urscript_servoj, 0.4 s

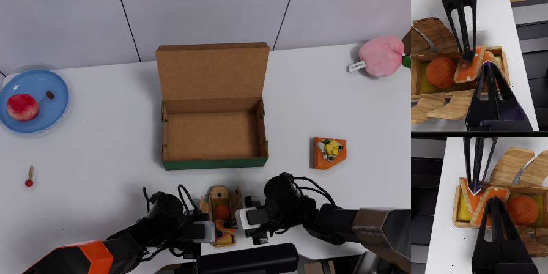R joints 51 96 -27 -30 32 -29, 142 -12 50, -3 83 -56, 100 5 2, 0. L joints -55 96 -24 -33 -32 31, 124 12 51, -8 -83 -56, -99 11 -2, 0. Camera 74 50 870, 34 -4 -94, -11 -99 0
servoj([0.8815, 1.6814, -0.4633, -0.5239, 0.5603, -0.4984]) # right
rq_move(255) # right
servoj([-0.9512, 1.6740, -0.4116, -0.5700, -0.5661, 0.5326]) # left
rq_move(255) # left

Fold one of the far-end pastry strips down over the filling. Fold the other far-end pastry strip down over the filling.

servoj([0.8833, 1.6833, -0.4680, -0.4970, 0.5572, -0.4964]) # right
servoj([-0.9361, 1.5907, -0.4823, -0.3749, -0.5679, 0.5456]) # left
